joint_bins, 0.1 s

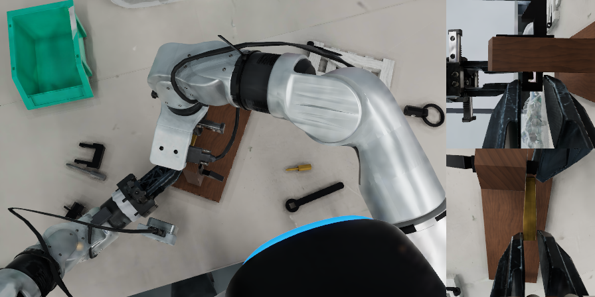R joints -116 -13 117 36 42 -9 70, 293 33 103, -8 -1 -100, 55 84 -5, 11. L joints -53 72 -94 1 39 -20 55, 251 73 92, 39 -92 0, -2 -1 -100, 16. Camera 91 48 675, 27 -8 -96, -30 -95 0

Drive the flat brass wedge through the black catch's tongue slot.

127 127 128 126 128 129 127 0 128 128 128 128 128 128 128 0
